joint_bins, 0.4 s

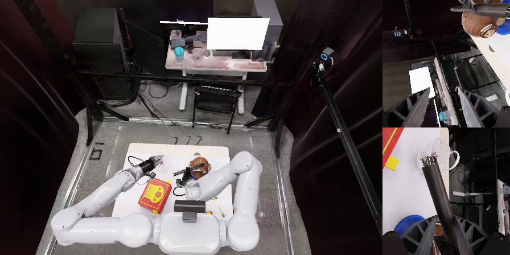R joints 2 -76 -43 -120 82 39 -63, 373 54 266, 73 29 -62, 65 -3 76, 20. L joints -8 2 40 -120 31 -9 11, 418 190 376, 69 -65 -32, -14 31 -94, 36. Camera -105 -16 1518, 54 3 -84, 4 -100 -1

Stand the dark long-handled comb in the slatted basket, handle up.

143 129 120 121 116 118 145 0 130 131 130 130 124 108 134 116
